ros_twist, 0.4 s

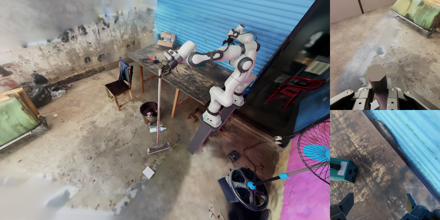R 629 -768 420, 42 -23 -88, -47 -88 1, 88. L 387 740 537, 20 72 -66, 93 -35 -9, 23. Camera -281 1294 1109, 47 -46 -75, -64 -77 8

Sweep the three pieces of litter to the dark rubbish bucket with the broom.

right_twist: {linear: {x: 0.000, y: 0.000, z: 0.000}, angular: {x: 0.00, y: 0.00, z: 0.00}}
right_gripper: {position: 0.088}
left_twist: {linear: {x: -0.183, y: 0.204, z: -0.007}, angular: {x: 0.02, y: 0.04, z: 0.07}}
left_gripper: {position: 0.000}
